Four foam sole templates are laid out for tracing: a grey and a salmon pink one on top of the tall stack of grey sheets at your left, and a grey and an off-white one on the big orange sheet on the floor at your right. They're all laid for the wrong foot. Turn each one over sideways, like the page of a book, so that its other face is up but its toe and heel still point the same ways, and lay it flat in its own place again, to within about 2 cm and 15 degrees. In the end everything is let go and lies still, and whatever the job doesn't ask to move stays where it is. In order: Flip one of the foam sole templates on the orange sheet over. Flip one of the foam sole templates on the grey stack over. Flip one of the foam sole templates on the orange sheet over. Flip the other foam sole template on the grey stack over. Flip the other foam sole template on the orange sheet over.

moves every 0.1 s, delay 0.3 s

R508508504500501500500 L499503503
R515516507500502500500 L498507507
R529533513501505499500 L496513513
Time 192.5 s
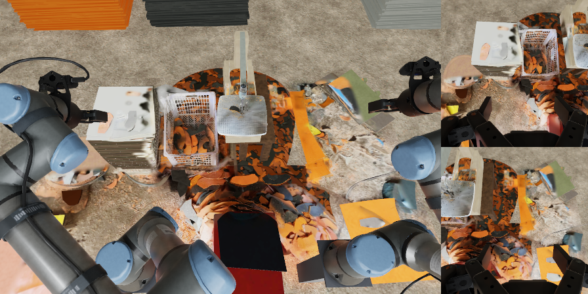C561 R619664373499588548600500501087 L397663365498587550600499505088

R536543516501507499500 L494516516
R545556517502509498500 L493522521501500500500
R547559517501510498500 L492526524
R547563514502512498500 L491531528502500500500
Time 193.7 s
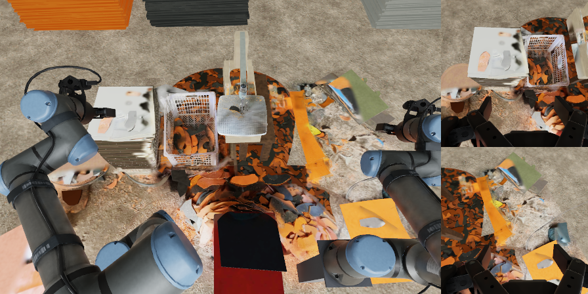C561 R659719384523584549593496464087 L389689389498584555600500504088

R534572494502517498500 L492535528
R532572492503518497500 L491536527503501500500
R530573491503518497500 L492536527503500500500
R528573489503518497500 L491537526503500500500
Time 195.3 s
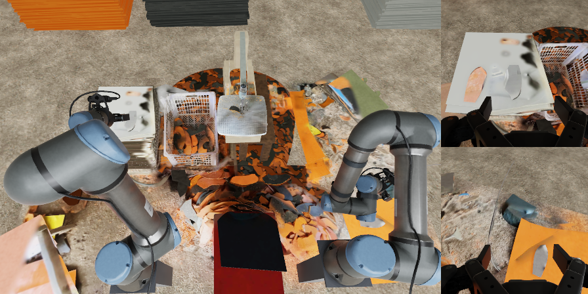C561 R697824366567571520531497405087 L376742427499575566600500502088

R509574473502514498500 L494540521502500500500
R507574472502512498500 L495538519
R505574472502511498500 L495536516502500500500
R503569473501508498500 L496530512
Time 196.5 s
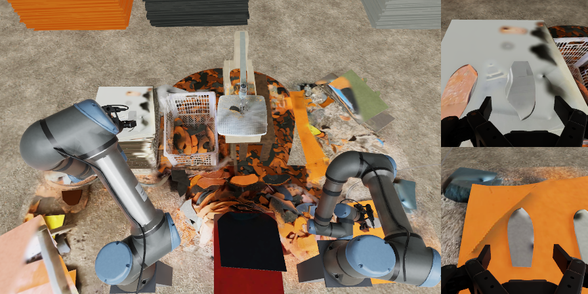C561 R702884345574568502501501400087 L372771440499572570600500501088

R505508499500500499500 L500507506501501500500
R510516499500499497500 L500513512503501500500
R515525498501499494500 L500522518505501500500
R516529498501499493500 L501526520506501500500
R513528497501500495500 L501526515504501500500
R508523498 L501522509
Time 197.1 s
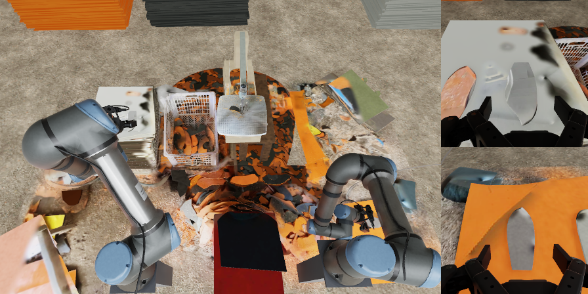C561 R705889345576565503502502400087 L372774444500570572600500500088

R503517499 L500516503
R502513499 L500513501
R501507499500500500460 L500506500500500500460
R500502499500500500460 L500502500500500500460
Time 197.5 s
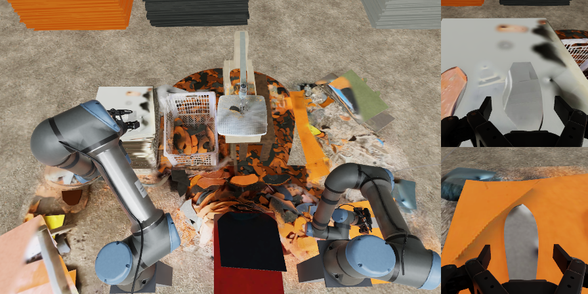C561 R708898344579562503502503400087 L372783448500567574600500500088

R500500500500500500460 L500499500500500500460
R500500500499500500460 L500499500500500500460
R500500500499500500460 L500499500500500500460
R500500500500500500460 L500499500500500500460
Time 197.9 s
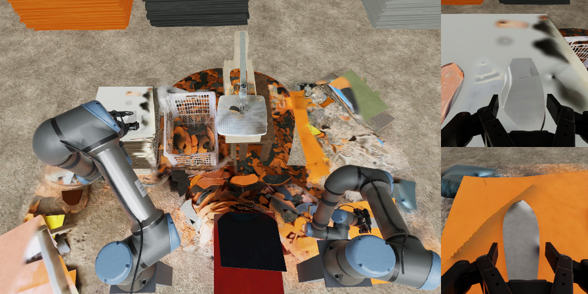C561 R708899344579562503502503400053 L372784448500567574600500500060

R500499500500500500460 L500499500501500500460
R500500501500500500460
hold
hold
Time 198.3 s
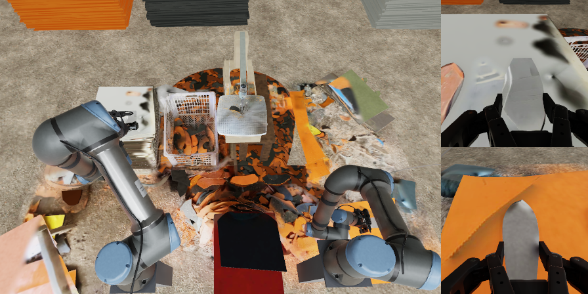C561 R708899344579562503502503400052 L372784448500567574600500500060

hold
hold
hold
hold
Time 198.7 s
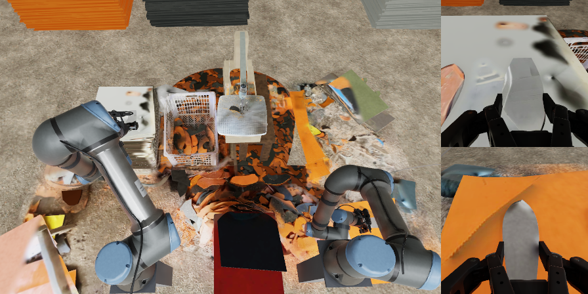C561 R708900344579562503502502400052 L372784448500567575600500500060

hold
R500489499499499499490 L500490501500501501490
R500479499 L500480502500502502490
R503465499485488497490 L500466506502513515490
R507460500473479495490 L500461509504523527490
R511463499458469493490 L500465512505534541490
